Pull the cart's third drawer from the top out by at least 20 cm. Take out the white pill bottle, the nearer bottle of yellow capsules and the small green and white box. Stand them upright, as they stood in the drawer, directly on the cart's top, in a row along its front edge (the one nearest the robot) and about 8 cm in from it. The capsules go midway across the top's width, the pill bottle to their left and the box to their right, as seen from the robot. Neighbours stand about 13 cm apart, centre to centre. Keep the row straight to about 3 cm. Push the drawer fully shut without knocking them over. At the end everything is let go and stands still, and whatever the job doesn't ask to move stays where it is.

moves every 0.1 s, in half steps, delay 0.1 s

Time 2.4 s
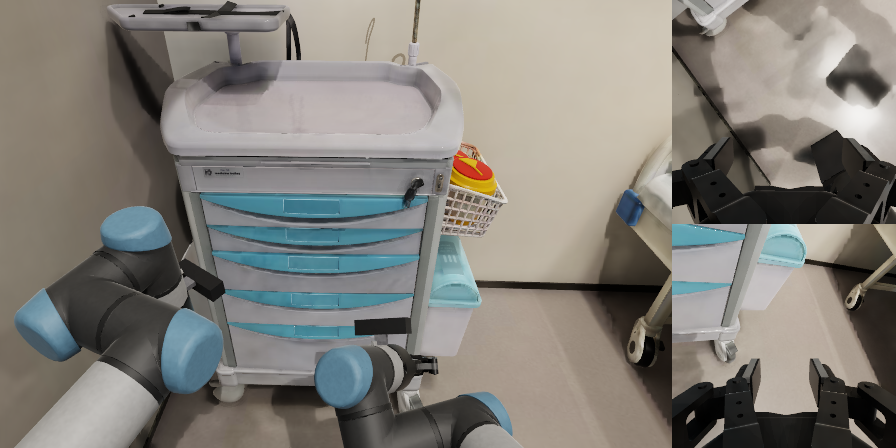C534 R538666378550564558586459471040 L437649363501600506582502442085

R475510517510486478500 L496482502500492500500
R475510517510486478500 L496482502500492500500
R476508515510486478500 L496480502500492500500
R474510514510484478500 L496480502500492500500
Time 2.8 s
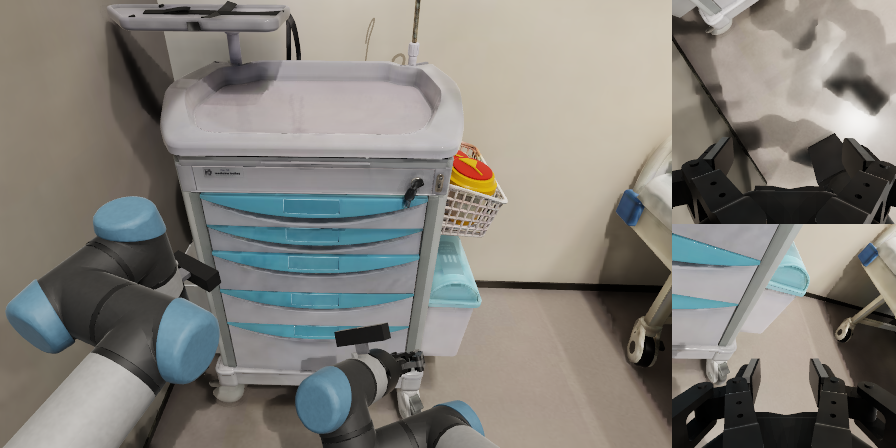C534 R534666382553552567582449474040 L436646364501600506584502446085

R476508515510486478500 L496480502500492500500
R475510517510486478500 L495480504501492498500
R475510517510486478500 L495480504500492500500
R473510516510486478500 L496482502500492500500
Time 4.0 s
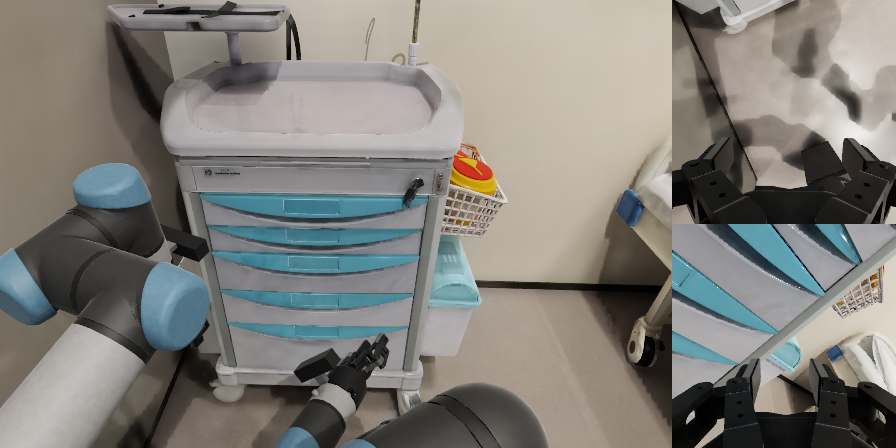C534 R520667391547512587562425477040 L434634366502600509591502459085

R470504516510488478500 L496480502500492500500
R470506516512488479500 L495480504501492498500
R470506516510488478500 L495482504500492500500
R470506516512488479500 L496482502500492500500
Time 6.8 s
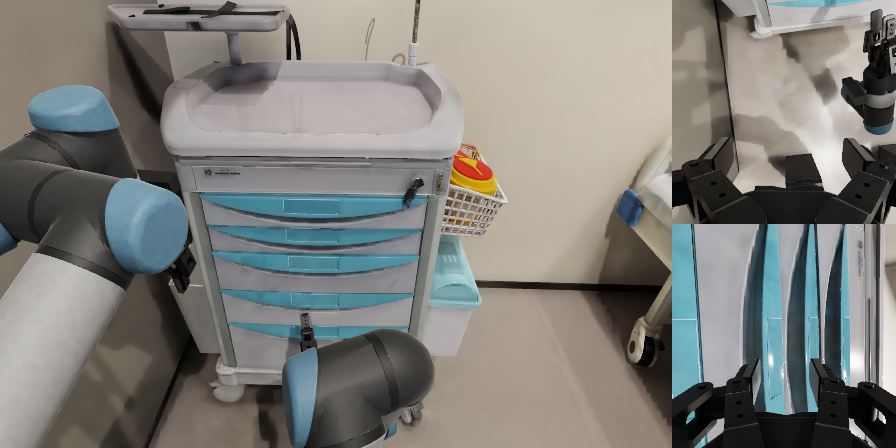C534 R484669410485447583501416446040 L431611370502599514599501485085

R486502514505496489500 L499496502
R492500516503496492500 L500498500
R496498517 L500498500
R499496516 L498498499
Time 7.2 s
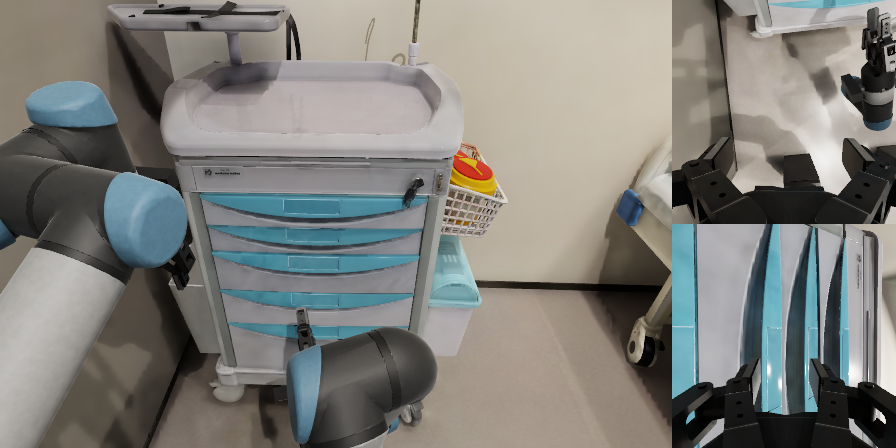C534 R482668412480445581499417444040 L431610370502599514599500486085

R498494513 L498498499500498500500
R499494512 L498498499
R501492510
R502492508
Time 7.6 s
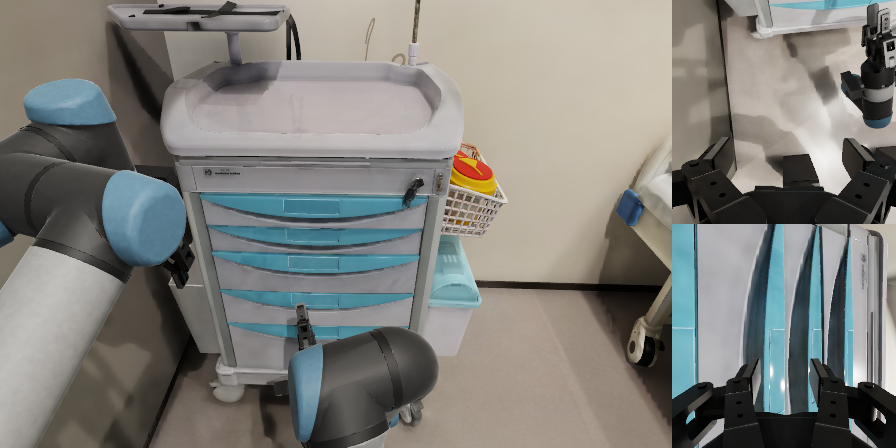C534 R481667415480446582498417444040 L431609370502599514599500487085

R502492508
R502492508 L500500500
R502492508
R500492507
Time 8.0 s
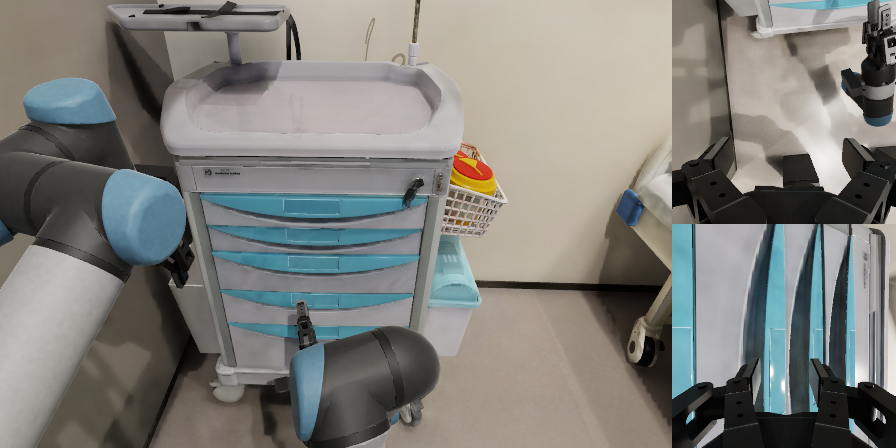C534 R481667416480446582498417444040 L431609370502599514599500487085

R501492506
R501492506 L500500500
R501494506 L500500500
R501494506 L500498500
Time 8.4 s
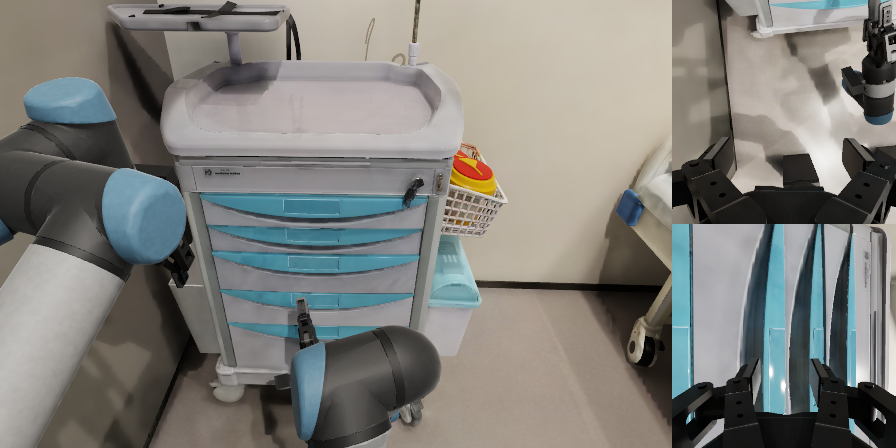C534 R481666417480446582498417444040 L431609370502599514599500487085

R501494506
R501494506 L499498502500498500500
R499494504
R502494504
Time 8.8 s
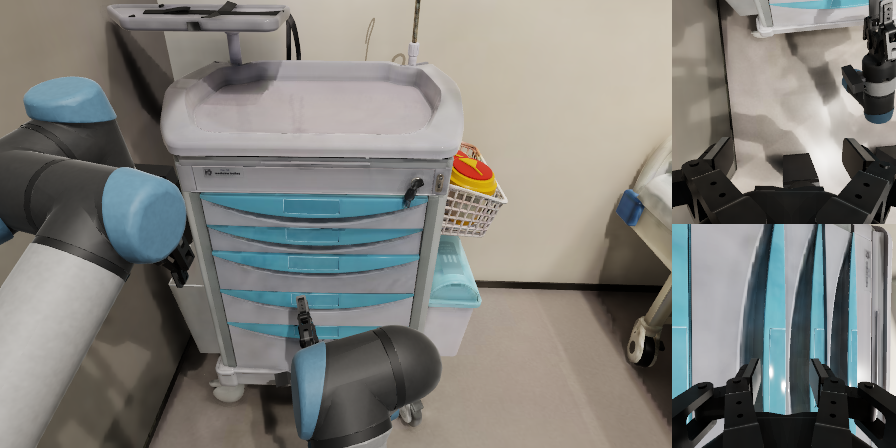C534 R481665418480446582498417444040 L431609370502599513599500488085

R501494506
R501492506 L500498500
R499494504
R502494501
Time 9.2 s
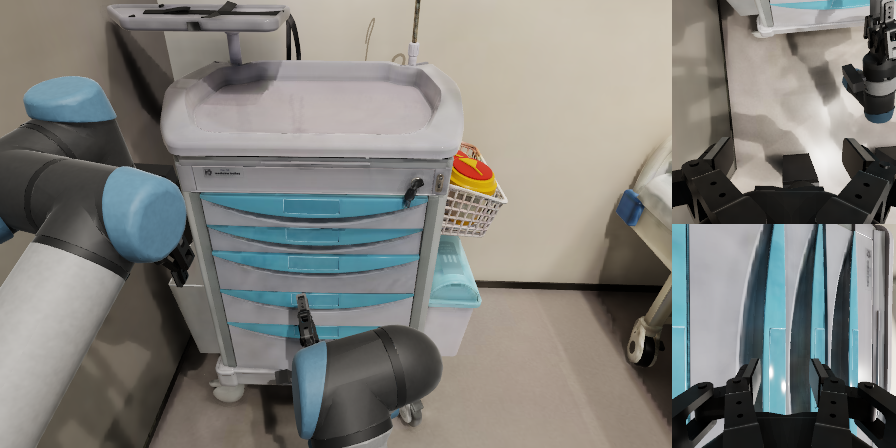C534 R481665419480446582498417444040 L431609370502599513599500488085

R500496500
hold
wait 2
R501496513
R502492523
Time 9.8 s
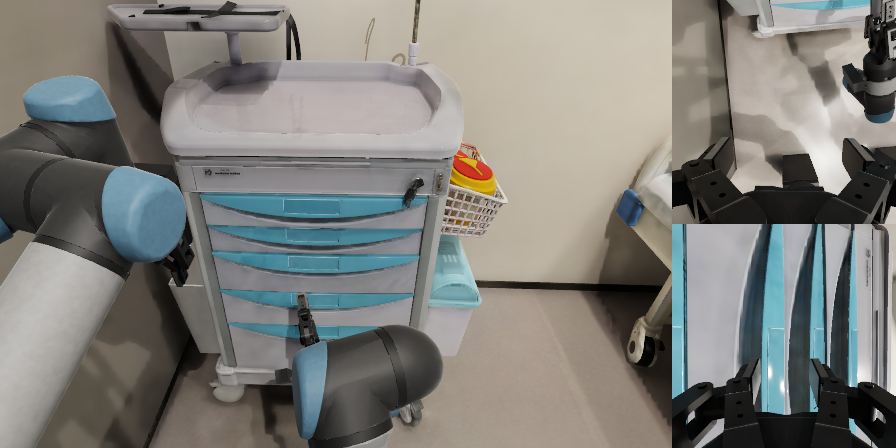C534 R481664419480446582498417444040 L431608370502599514599500488085

R502492526
R501494524
R501492527501498498500
R501494527
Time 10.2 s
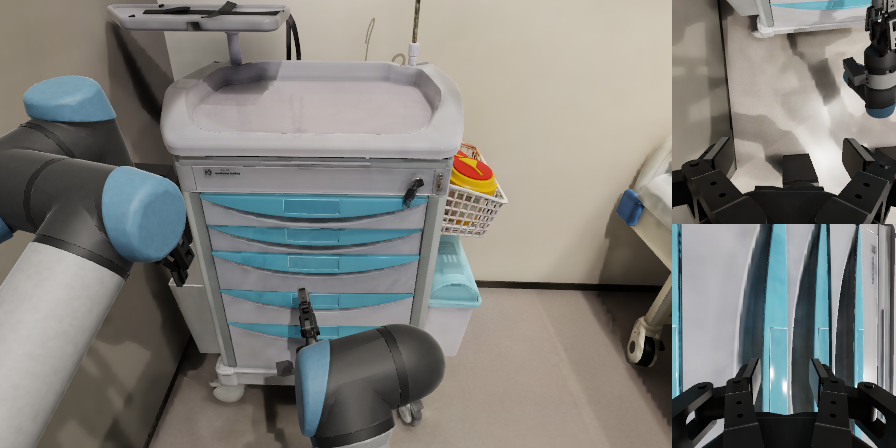C534 R482662424479446581498417444040 L430608370502599513599500488085

R503496528
R502498530
R502498530
R502500530
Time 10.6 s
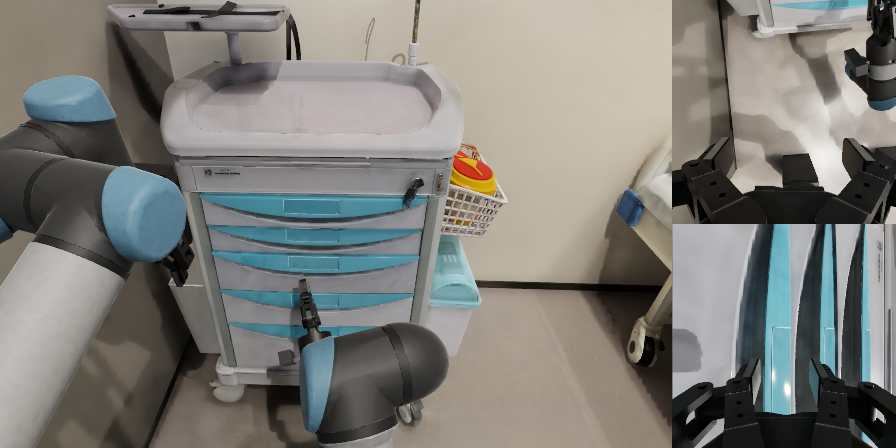C534 R482660429478445581498417444040 L430608370502599513599500488085

R502500530
R503500528
R501494532
R501490534
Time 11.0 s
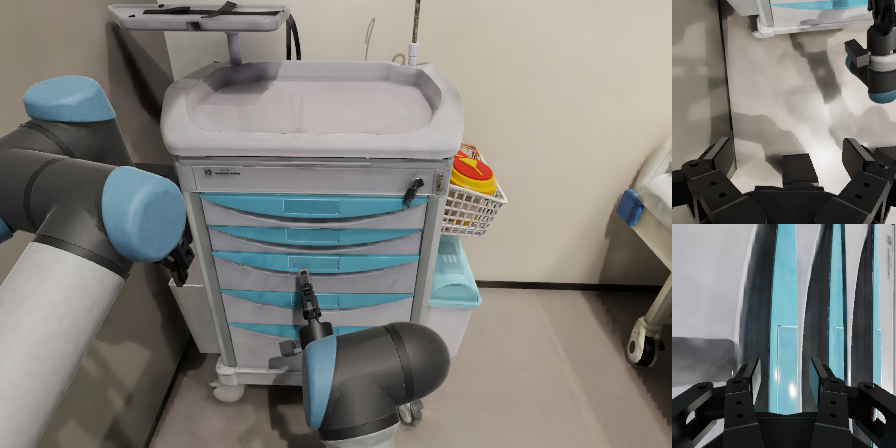C534 R482659433478445581498417444040 L431608370502599513599500488085

R500482536
R502480533
R502486508
R501494484
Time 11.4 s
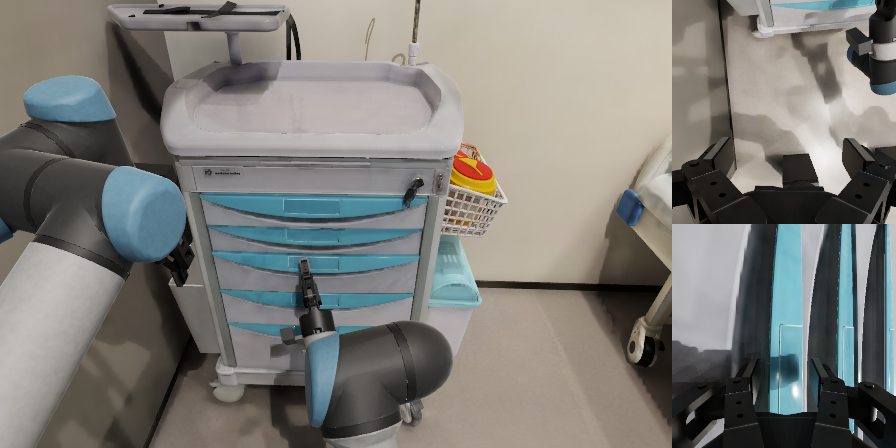C534 R482656439478446581498417444040 L431608370502599513599500488085

R499500468
R498500467
R499500466
R498498463
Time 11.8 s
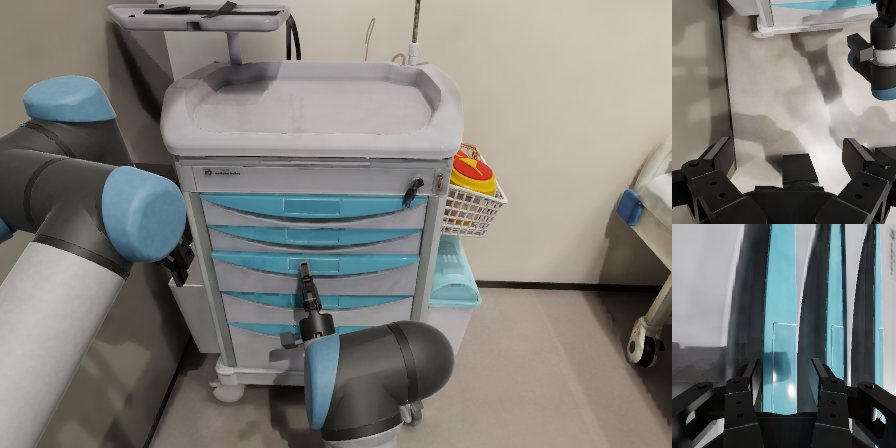C534 R482655435478446581498417444040 L431608370502599513599500488085

R497498465
R497498465
R496498463
R497496472
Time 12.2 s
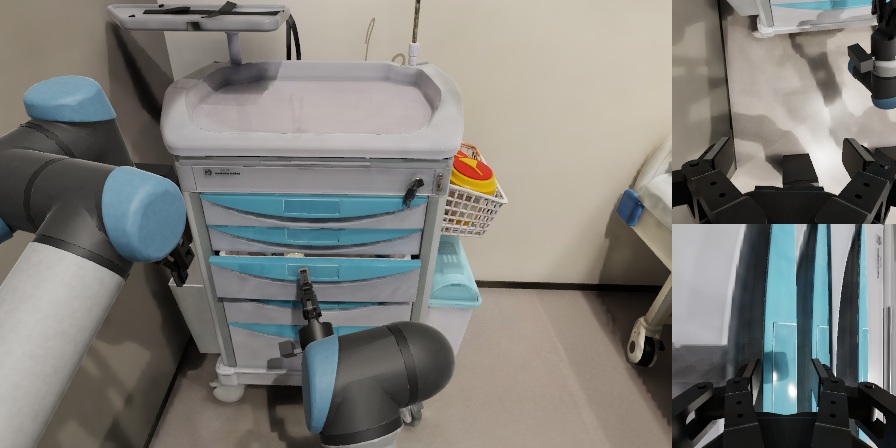C534 R482656429478446581498417444040 L431608370502599513599500488085

R497496472
R497496469
R497496462
R497496462
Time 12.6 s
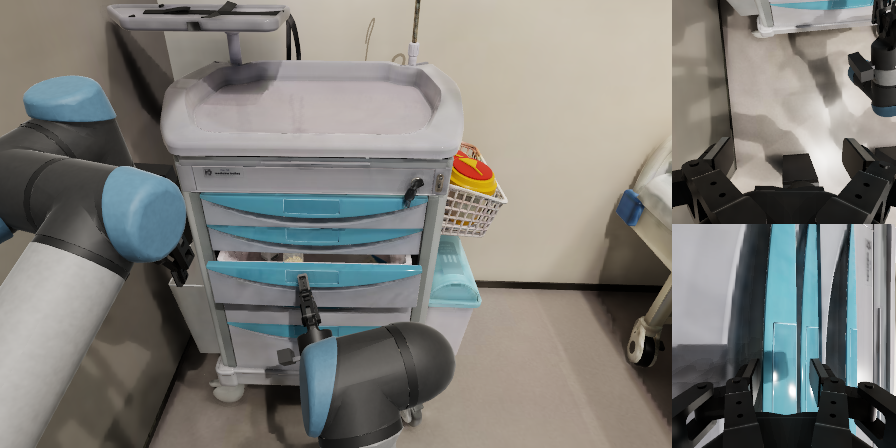C534 R482656424478446581498417444040 L431608370502599513599500488085

R497496462
R497496462
R497496462
R497496472
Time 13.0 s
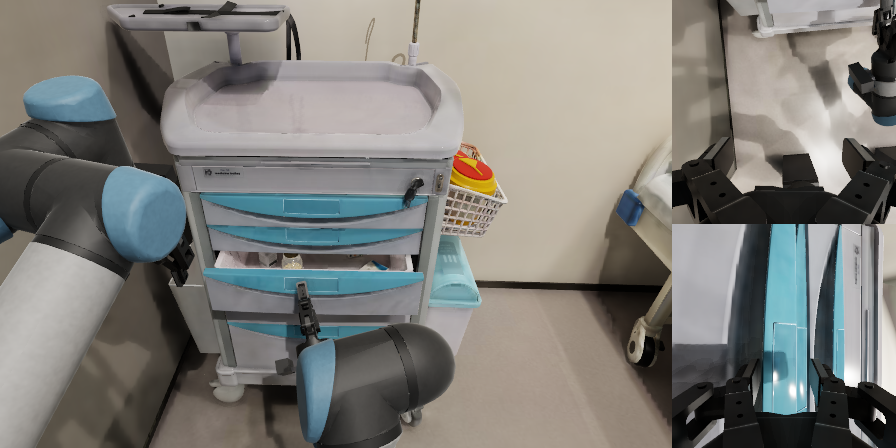C534 R482656418478446581498417444040 L431608370502599513599500488085

R497496472
R497496469
R497496462
R497496462
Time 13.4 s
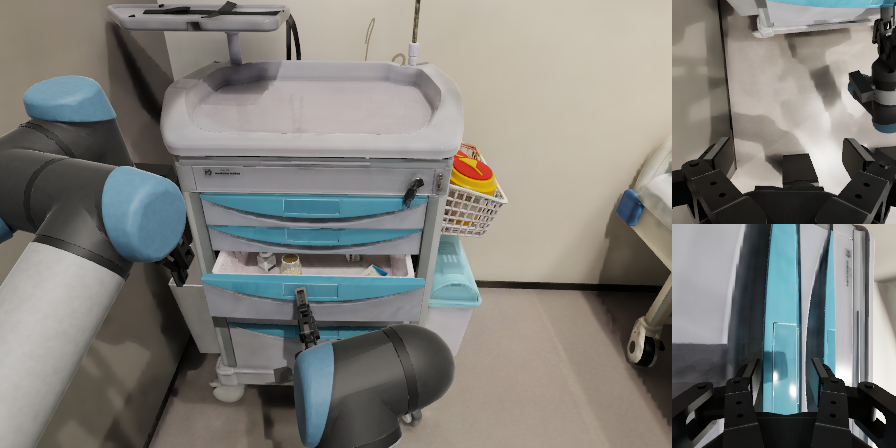C534 R482656413479446581498417444040 L431608370502599513599500488085

R497496462
R497496462
R497496462
R497496472
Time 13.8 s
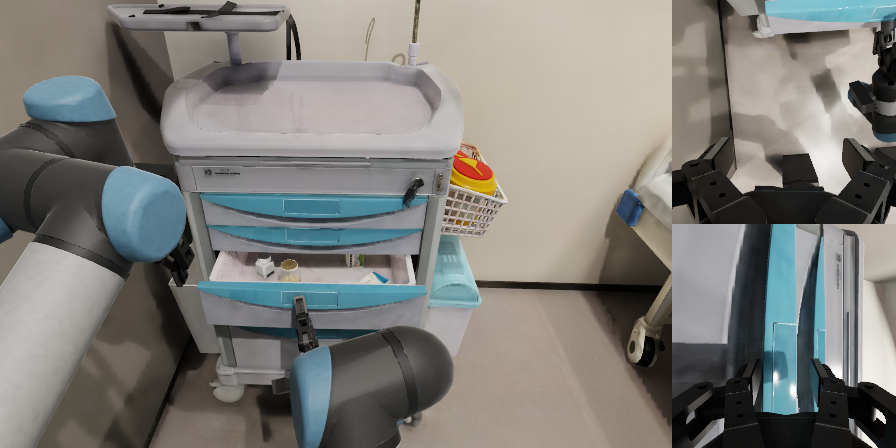C534 R482656407479446581498417444040 L431608370502599513599500488085

R497496472
R497496469
R498496460
R498496460
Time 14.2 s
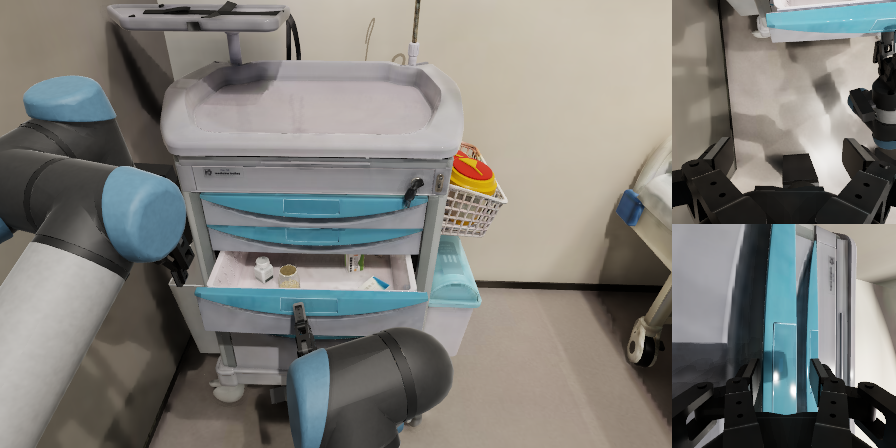C534 R482656402479446581498417444040 L431608370502599513599500488085

R497496462
R498496463
R498496463
R498496470
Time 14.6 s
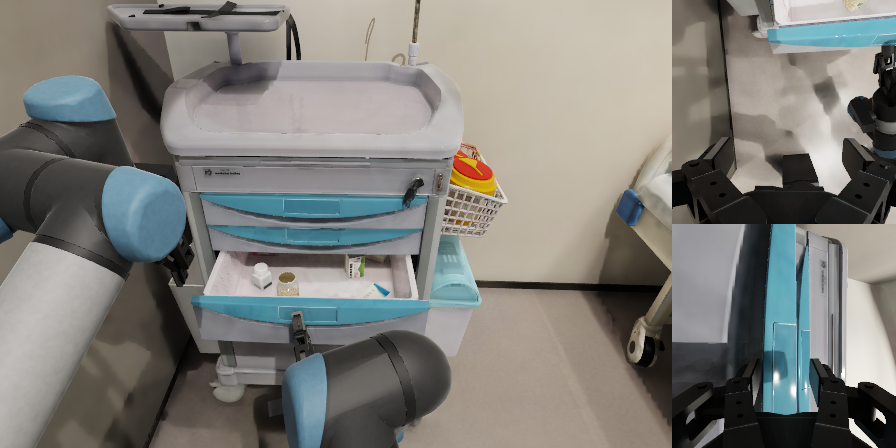C534 R481656396478446581498417444040 L431608370502599513599500488085

R497496472
R497496469
R497496462
R497496462
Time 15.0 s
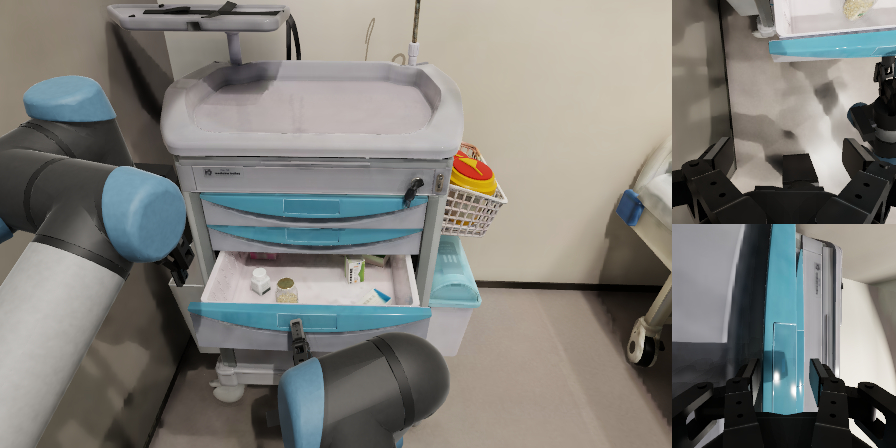C534 R481656391479446581498417444040 L431608370502599513599500488085

R497496462
R497496462
R497496462
R498496470
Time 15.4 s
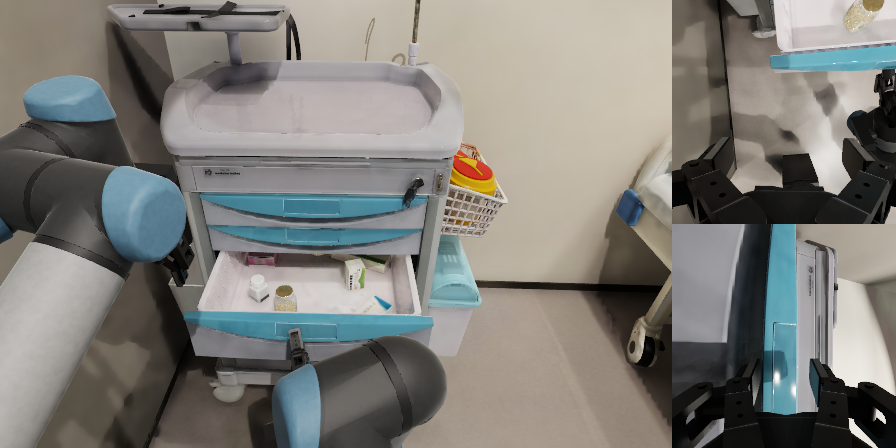C534 R481656385479446582498417445040 L431608370502599513599500488085

R498496470
R498496467
R497496462
R497496462
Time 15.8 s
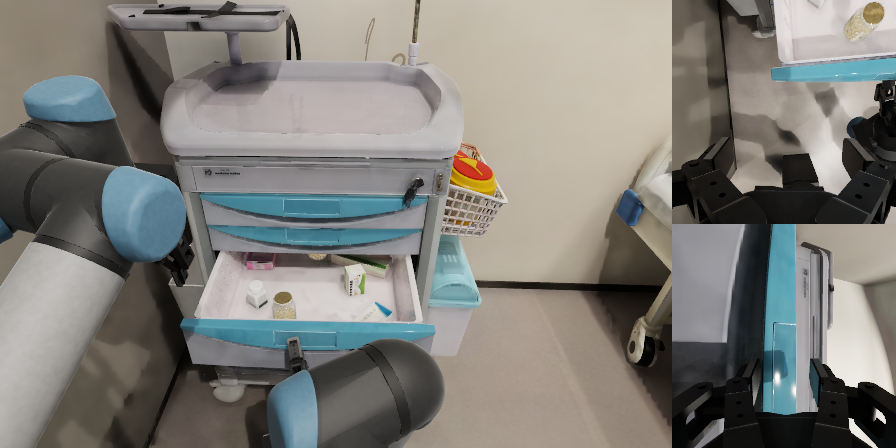C534 R481656380479446581498417445040 L431608370502599514599500488085

R497496462
R498496463
R498496463
R498496470
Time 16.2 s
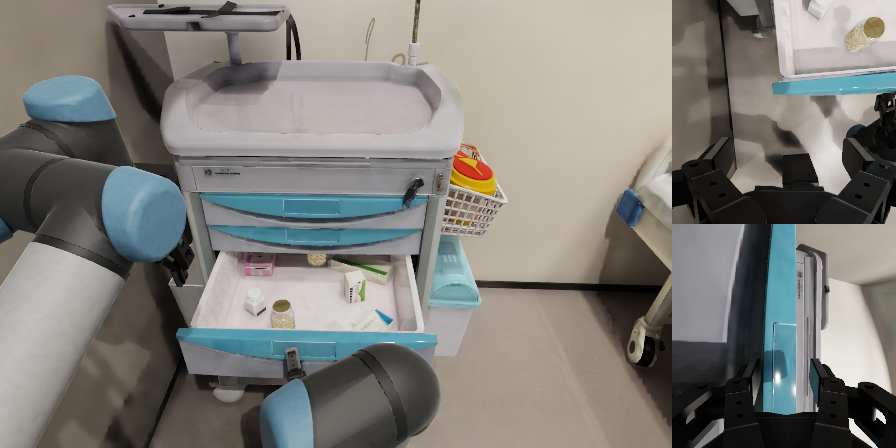C534 R481656374479446581498417445040 L431608370502599514599500488085

R498496470
R498496467
R498496463
R498496463
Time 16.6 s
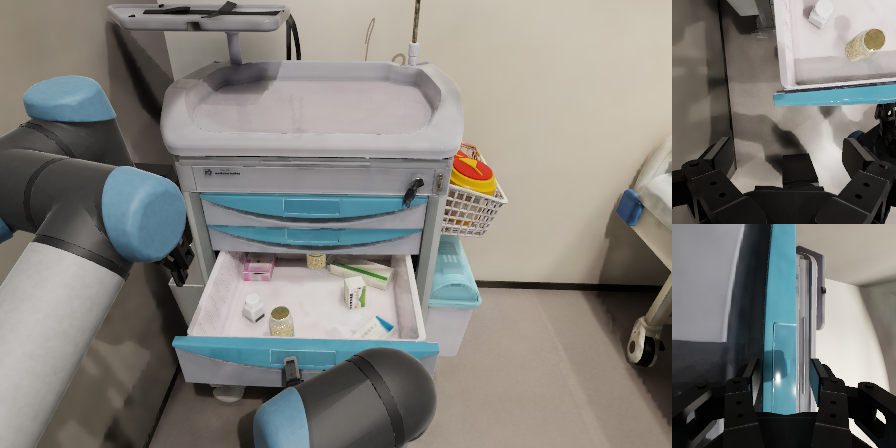C534 R480656370479446582498417445040 L431608370502599514599500488085

R498496463
R498496460
R498496460
R498496470
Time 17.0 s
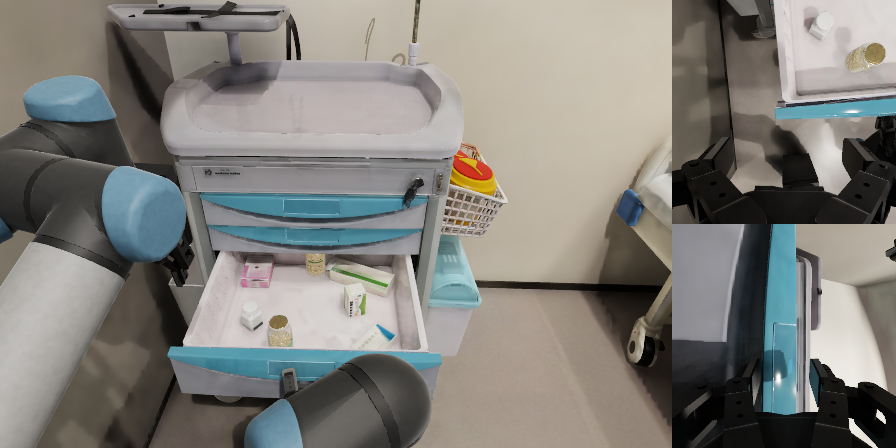C534 R480656363479446582498417445040 L431608370502599514599500488085

R497496472
R498496470
R498496463
R499496461
